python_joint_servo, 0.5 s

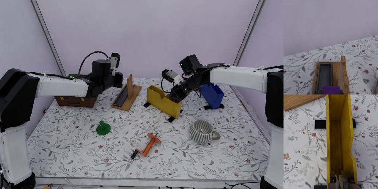R joints 29 110 89 -33 -11 -17, 423 -128 136, 38 45 -81, 76 -65 0, 10. L joints -31 111 76 15 -12 -5, 512 134 196, 89 -29 -35, -31 -95 0, 17. Camera -166 -6 654, 76 3 -65, 3 -100 -2
right.servo_j([0.510, 1.922, 1.550, -0.573, -0.189, -0.298])
right.gripper.move(0.010)
left.servo_j([-0.548, 1.934, 1.324, 0.265, -0.214, -0.080])
left.gripper.move(0.017)

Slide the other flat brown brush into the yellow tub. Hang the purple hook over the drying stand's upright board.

right.servo_j([0.507, 1.930, 1.553, -0.578, -0.194, -0.300])
right.gripper.move(0.025)
left.servo_j([-0.547, 2.030, 1.447, 0.277, -0.214, -0.077])
left.gripper.move(0.000)
